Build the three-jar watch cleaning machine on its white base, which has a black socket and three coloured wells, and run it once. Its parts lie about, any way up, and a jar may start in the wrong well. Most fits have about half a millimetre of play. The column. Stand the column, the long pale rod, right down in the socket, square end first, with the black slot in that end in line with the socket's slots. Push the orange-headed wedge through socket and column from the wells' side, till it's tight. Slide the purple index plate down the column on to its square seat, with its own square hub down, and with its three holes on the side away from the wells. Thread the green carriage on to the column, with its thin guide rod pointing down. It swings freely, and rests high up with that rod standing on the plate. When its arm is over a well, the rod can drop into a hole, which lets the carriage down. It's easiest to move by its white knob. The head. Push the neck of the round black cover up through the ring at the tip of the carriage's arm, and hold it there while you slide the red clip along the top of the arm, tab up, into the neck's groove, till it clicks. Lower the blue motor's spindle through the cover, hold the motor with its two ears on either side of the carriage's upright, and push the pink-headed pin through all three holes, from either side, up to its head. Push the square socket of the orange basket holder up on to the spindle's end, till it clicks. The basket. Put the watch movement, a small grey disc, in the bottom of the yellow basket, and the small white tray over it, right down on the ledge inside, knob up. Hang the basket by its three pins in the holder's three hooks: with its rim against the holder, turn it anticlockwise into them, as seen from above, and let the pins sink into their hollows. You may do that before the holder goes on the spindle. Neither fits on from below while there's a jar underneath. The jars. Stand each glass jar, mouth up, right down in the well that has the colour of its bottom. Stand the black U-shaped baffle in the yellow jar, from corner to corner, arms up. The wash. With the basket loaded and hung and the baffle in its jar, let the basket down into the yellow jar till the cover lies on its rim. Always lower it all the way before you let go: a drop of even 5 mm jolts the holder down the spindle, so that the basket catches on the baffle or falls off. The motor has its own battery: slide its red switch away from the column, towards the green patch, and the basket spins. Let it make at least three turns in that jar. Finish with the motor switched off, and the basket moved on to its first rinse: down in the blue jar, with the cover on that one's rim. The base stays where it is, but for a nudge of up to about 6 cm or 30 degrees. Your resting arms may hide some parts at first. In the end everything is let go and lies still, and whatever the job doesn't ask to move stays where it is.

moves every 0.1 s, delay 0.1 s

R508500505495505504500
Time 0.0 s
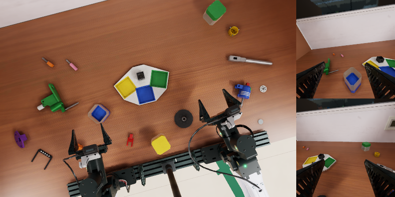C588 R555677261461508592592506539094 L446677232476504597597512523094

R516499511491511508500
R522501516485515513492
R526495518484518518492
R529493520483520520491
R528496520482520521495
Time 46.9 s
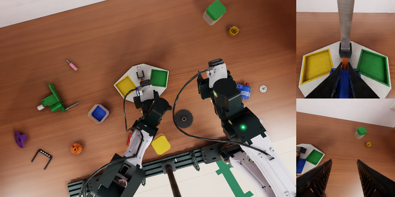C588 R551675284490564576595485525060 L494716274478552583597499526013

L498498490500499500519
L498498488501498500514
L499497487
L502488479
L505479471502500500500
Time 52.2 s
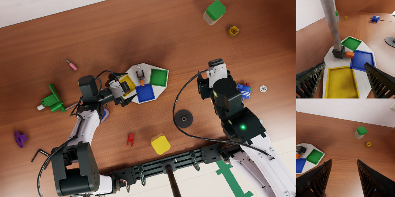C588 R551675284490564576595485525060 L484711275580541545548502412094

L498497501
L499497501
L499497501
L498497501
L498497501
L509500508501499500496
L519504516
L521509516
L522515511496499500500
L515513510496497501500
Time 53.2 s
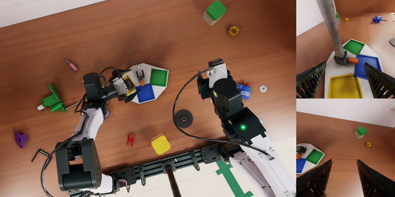C588 R551675284490564576595485525060 L488712279580539546548506412090

L511510511497496501500
L507507508497497501500
L504506505497497500500
L502504503
L502503502
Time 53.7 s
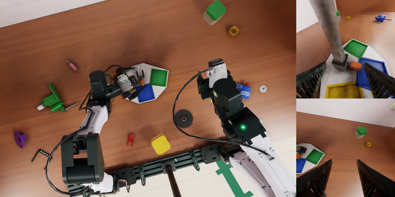C588 R551675284490564576595485525060 L491714282579540547550504413090

L502504501
L502504501
L502504501
L503504501
L502504501
L503503500
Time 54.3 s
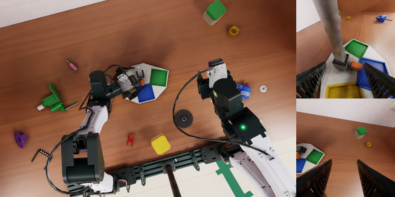C588 R551675284490564576595485525060 L491714282579540547550503414090

L503502500
L503502500
L503502500
L502502500
L502502500
L501502500
L501502500
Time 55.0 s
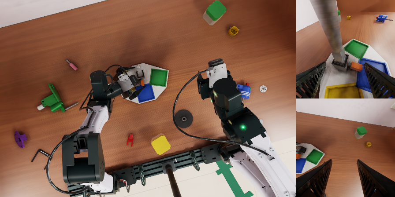C588 R551675284490564576595485525060 L491714282578540547551503414090

hold
L500501500500500501460
L500501500500500501460
L499501500500500501460
L497501501501499501460
L497501501501499501460
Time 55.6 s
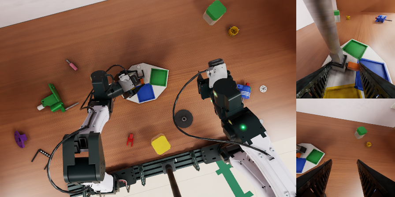C588 R551675284490564576595485525060 L492715282579540546550502413063

L498501501501500501460
L497501501
L497501501
L497501501
L497501501
L497501501
L498501501
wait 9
L499500501500499501518
L499500501500499501518
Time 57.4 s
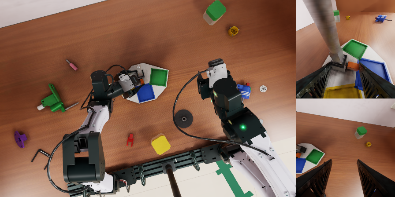C588 R551675284490564576595485525060 L492715282579540546549503413064

L499499501500499501515
L500497500
L489490490
L478483481498498497500
L470474479498494497500
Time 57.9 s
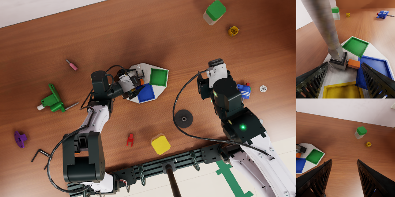C588 R551675284490564576595485525060 L490717281577543546550504413079

L468463480499490496500
L469450481499483495508
L466444478497476493508
L462441476493470491511
L459443476491466490508
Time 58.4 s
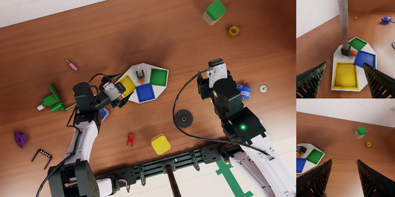C588 R551675284490564576595485525060 L476703274567543560565504424088

L457443478491464489500
L455441480492463489500
L454447481493463489500
L453453481495463490500
L453474479494462490500
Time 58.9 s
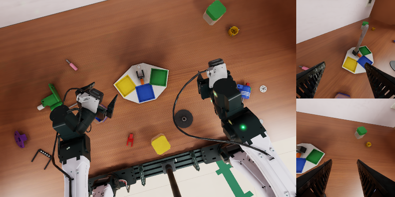C588 R551675284490564576595485525060 L459681265540545580591494458094

L453491476493462490500
L454506474493461489500
L454516471492461488500
L454518471493461489500
L453516471494461490500
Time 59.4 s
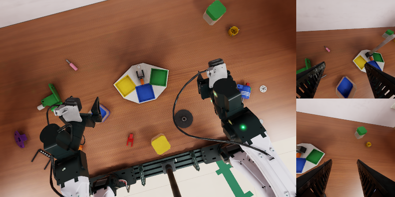C588 R551675284490564576595485525060 L442678257504550586599487502094

L453516471495461490500
L453516470495461490500
L452513472496460491500
L451510475497460492500
L450511474497460492500
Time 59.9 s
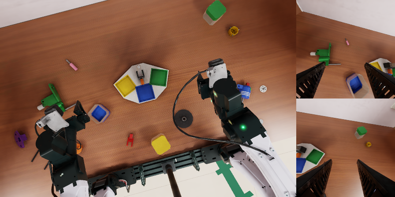C588 R551675284490564576595485525060 L425683248471558576587483546094

L450512472497459492500
L450506472499459494500
L451503472500459496500
L452503471500459496500
L452504470499459496500
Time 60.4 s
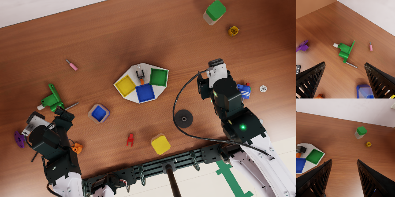C588 R551675284490564576595485525060 L408690239446567550557486581094

L453503470500459497500
L453503470500459498500
L454503470501459499500
L454503470501459500500
L456503470501460500500
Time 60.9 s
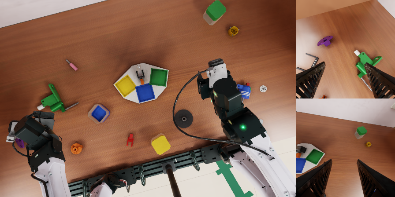C588 R551675284490564576595485525060 L391696230435574515515493599094

L457503471501460500500
L458503472501461501500
L458503474501461502500
L464507476502466503500
L468509479503471505500
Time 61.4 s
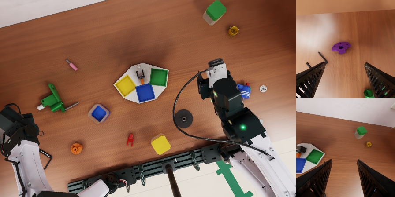C588 R551675284490564576595485525060 L375701222440578481473503596094

L481513481502480504500
L490516483500488503500
L494506490501492503500
L496499495502494503500
L498496495502495503500
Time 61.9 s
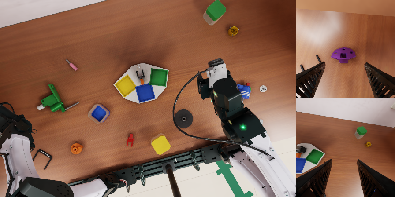C588 R551675284490564576595485525060 L369707219443577471459503591094

L498495495502495503500
L498495494502495503500
L498495494502495503500
L498495494502495503500
L498495494502495503500
L498495495502495503500
L498495495502495503500
L499495496501496503500
L499496496501497502500
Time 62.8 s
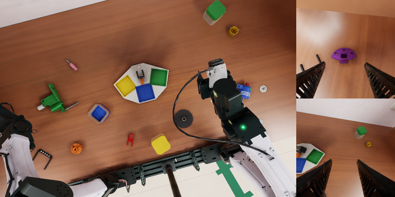C588 R551675284490564576595485525060 L368707218443577471457502590094

L499496497501497502500
L499496497501497502500
L499496497501497502500
L499496497501497502500
L499496497501498502500
L499496497
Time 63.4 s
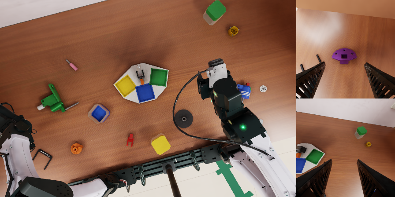C588 R551675284490564576595485525060 L368707218443576470456502590094

L499496497
L500497497
L500497497
L500497497
L497513490500498499500
L494530484498498497500
L496537482497498495500
L501539485496500493500
L502530491498501495500
L501524494499502497500
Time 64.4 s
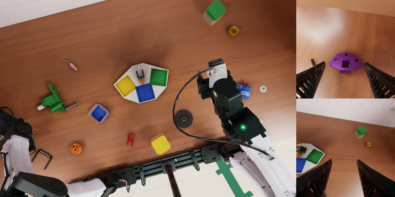C588 R551675284490564576595485525060 L364715214443576468453502588094

L504519495499501496500
L506515495498501495500
L504506498500500498500
L501499500502499500500
hold
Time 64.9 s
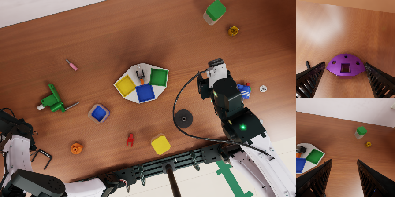C588 R551675284490564576595485525060 L363718214443576469453502588094

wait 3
L501499500502500500476
L501499500501500500476
L501499500501500500488
L501499500501500500491
L501499500501500500491
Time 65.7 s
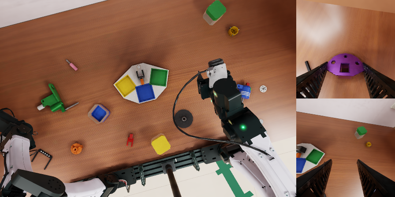C588 R551675284490564576595485525060 L363718214443576469453501588079

L501498500501500500491
L501490500
L502482501
L511474502500503499490
L518466506499507500490
L531460519501514506490
L545463528502520509490
L556469535502524510490
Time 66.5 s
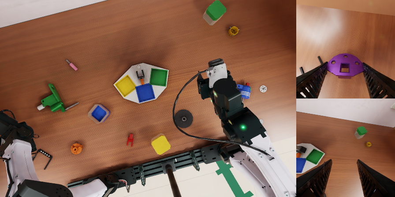C588 R551675284490564576595485525060 L371709214442577473459500591079

L558472533501525510490
L557473531501524510490
L557473531501524511490
L556473531501524512490
L556473530501523512490
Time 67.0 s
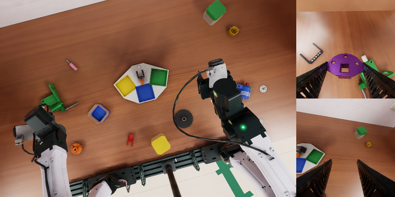C588 R551675284490564576595485525060 L395699229428570501493491599079

L555474529502523512490
L555474529502522512490
L556474528502522512490
L556474528502522513490
L556468531504522513490
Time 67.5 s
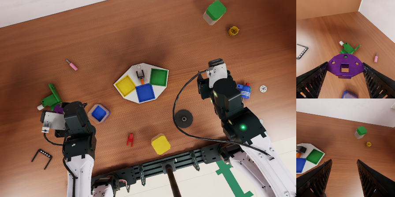C588 R551675284490564576595485525060 L419690244426559531528486595079

L556461535506521513490
L557466536505521513490
L558469538504522513490
L559472536502522513490
L559475535501522514490
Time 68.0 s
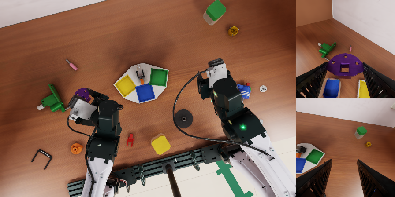C588 R551675284490564576595485525060 L444680259434547559559484579079

L562473535502523513490
L564473535502525513490
L565474534502525513490
L565474534501525514490
L566475534501525513490
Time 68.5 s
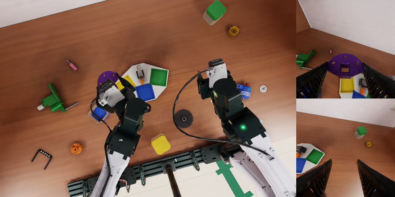C588 R551675284490564576595485525060 L468670273451534580582488556079

L566474533502525513490
L557482527502522511490
L549490522501519510490
L532507512498513508490
L522518505497509506490
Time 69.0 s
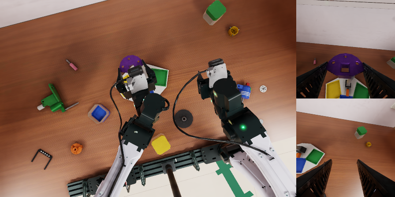C588 R551675284490564576595485525060 L487664284469527591594497533079

L515514501498506504490
L512513498498505504490
L509503499499504502490
L508494501501503500490
L508494501501503500490
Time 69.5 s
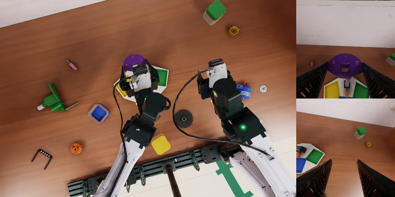C588 R551675284490564576595485525060 L489666285472526592595498530079

L508494500
L508494500
L508494500
L507494500
L507494500
L507494500
L507494500
L506494500
L506494500
L506494500
L506494500
L506494500
L506494500
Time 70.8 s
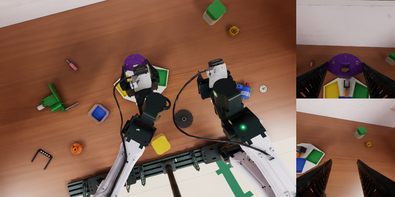C588 R551675284490564576595485525060 L489666285472526593596499529079

L505494500
L504494501
L502494501
L501495501
L500497500
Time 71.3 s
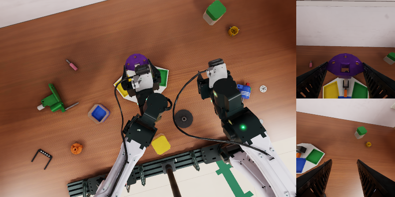C588 R551675284490564576595485525060 L490665285474525593596499527079

L500497500
L500497500
L500497500
L500497500
L500497500
L500498500
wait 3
L501500501
L502502502501499500490
L503504502
L503508503
L500510502
L499512502
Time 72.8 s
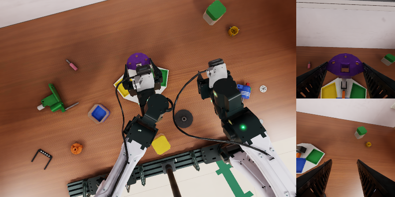C588 R551675284490564576595485525060 L492664286475523594596497526079

L498513502498498502490
L498513502498498502490
L498514502498498502490
L498514502497498502490
L498515502497498502490
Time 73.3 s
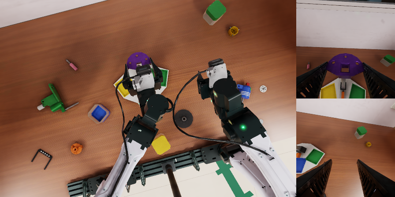C588 R551675284490564576595485525060 L492663286475522594596496526079

L498515501497498502490
L498515501497498502490
L498515501497498502490
L498515501497498502490
L498515501497498502490
L498514501497498502490
L498511501498499501490
L499507500
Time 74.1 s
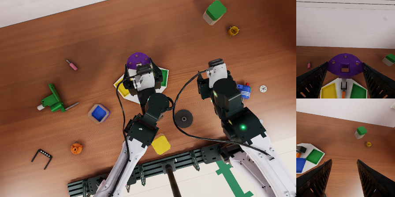C588 R551675284490564576595485525060 L492665286474523594596498528079

L499505499
L499505500
L499505500
L499505500
L499505499
L499505500
L499505500
L499505499
L499504499
L499504499
L499504499
L499504499
L499504499
L499504499
L499504499
L499504499
L499504499
L499503500
L499502500
hold
